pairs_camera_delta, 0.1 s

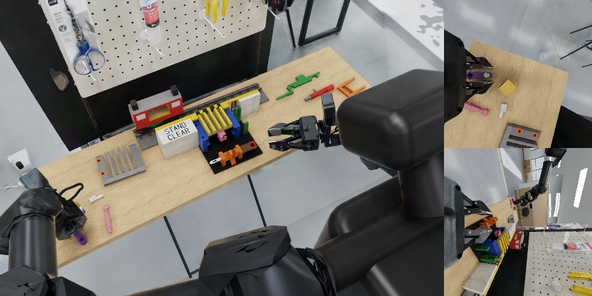R 140 -26 1071, -98 13 14, -3 -81 59, 35. L -388 209 1014, -18 40 90, 70 -59 40, 28. Camera 1080, 0 -56 -83

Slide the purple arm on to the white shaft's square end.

R: position x=+0 y=+0 z=+0 grip=+1 | L: position x=+0 y=+0 z=+0 rotation rx=+0.0 ry=-0.5 rz=-0.3 grip=-28
